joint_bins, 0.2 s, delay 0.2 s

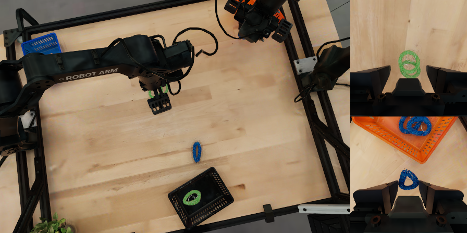R joints -43 84 58 -58 -2 -90, 177 -267 96, 4 8 -100, -68 -73 -9, 37. L joints 12 128 102 -65 -1 2, 72 40 48, 1 0 -100, 99 14 1, 64. Camera -130 9 714, 15 -2 -99, -20 -98 -1

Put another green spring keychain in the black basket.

111 133 133 124 129 104 0 128 128 128 128 128 128 208
